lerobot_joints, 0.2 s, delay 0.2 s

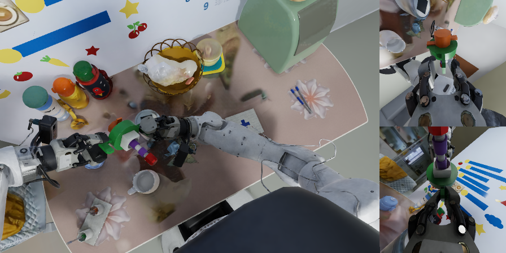R joints -66 -68 51 -78 -110 11 -55, 426 9 266, 31 79 53, 29 -61 74, 8. L joints 14 -38 -30 -91 -50 44 -69, 419 108 346, -8 -79 -60, 30 -60 74, 35. Camera 213 -20 914, 22 -14 -97, -54 -84 0
{"right_j1.pos": -66.2, "right_j2.pos": -67.7, "right_j3.pos": 51.0, "right_j4.pos": -78.1, "right_j5.pos": -110.5, "right_j6.pos": 11.0, "right_j7.pos": -55.2, "right_grip.pos": 7, "left_j1.pos": 13.6, "left_j2.pos": -37.6, "left_j3.pos": -30.1, "left_j4.pos": -91.3, "left_j5.pos": -50.2, "left_j6.pos": 44.1, "left_j7.pos": -69.3, "left_grip.pos": 29}

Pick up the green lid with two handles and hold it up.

{"right_j1.pos": -66.2, "right_j2.pos": -67.7, "right_j3.pos": 51.0, "right_j4.pos": -78.2, "right_j5.pos": -110.4, "right_j6.pos": 11.0, "right_j7.pos": -55.2, "right_grip.pos": 0, "left_j1.pos": 11.5, "left_j2.pos": -37.3, "left_j3.pos": -25.8, "left_j4.pos": -91.8, "left_j5.pos": -54.0, "left_j6.pos": 42.5, "left_j7.pos": -66.3, "left_grip.pos": 0}
